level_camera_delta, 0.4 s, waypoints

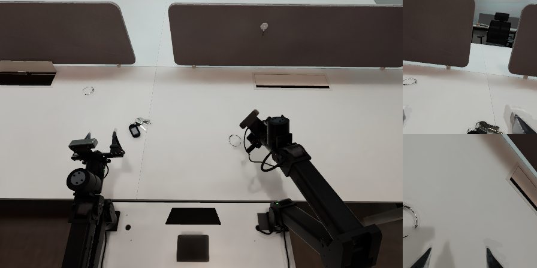R 212 715 443, -14 61 78, 68 -51 52, 41. L -335 668 378, -4 -5 100, 99 -10 4, 86. Camera 864, 0 87 50, 100 -1 0

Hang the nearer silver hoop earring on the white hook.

R470518517465450455481
